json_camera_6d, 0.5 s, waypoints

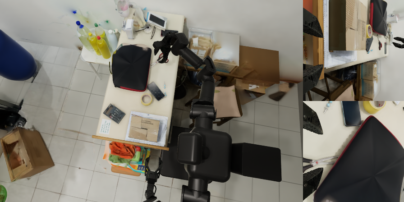R 48 -335 1412, -37 43 82, -48 -85 23, 75. L 23 398 1248, 14 -71 69, 99 16 -4, 62. Camera 1415, 0 -27 -96
{"right": {"position": [0.048, -0.335, 1.412], "rotation": [-0.794, 0.309, -0.523, -0.479, -0.848, 0.226], "gripper": 0.075}, "left": {"position": [0.023, 0.398, 1.248], "rotation": [0.085, -0.686, -0.722, 0.986, 0.161, -0.038], "gripper": 0.062}}

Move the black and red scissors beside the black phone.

{"right": {"position": [0.073, -0.387, 1.494], "rotation": [-0.813, 0.433, -0.389, -0.540, -0.810, 0.227], "gripper": 0.068}, "left": {"position": [0.023, 0.398, 1.248], "rotation": [0.085, -0.687, -0.722, 0.986, 0.162, -0.037], "gripper": 0.062}}
